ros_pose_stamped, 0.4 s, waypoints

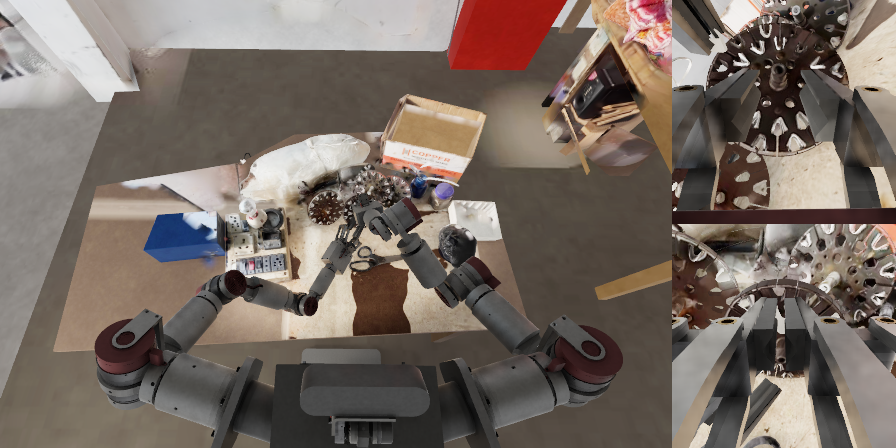R 560 -51 146, 63 8 -77, 25 -96 11, 5. L 514 -45 80, 88 -46 -15, -42 -56 -71, 29. Camera -2 38 1191, 42 0 -91, 0 -100 1
right_pose: {position: {x: 0.5601, y: -0.0510, z: 0.1458}, orientation: {x: 0.931, y: 0.139, z: 0.339, w: 0.008}}
right_gripper: {position: 0.0052}
left_pose: {position: {x: 0.5141, y: -0.0449, z: 0.0798}, orientation: {x: -0.608, y: 0.455, z: -0.642, w: 0.104}}
left_gripper: {position: 0.0292}

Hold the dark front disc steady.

right_pose: {position: {x: 0.5643, y: -0.0494, z: 0.1451}, orientation: {x: 0.929, y: 0.147, z: 0.340, w: 0.013}}
right_gripper: {position: 0.0007}
left_pose: {position: {x: 0.5169, y: -0.0468, z: 0.0809}, orientation: {x: -0.608, y: 0.455, z: -0.642, w: 0.104}}
left_gripper: {position: 0.0299}
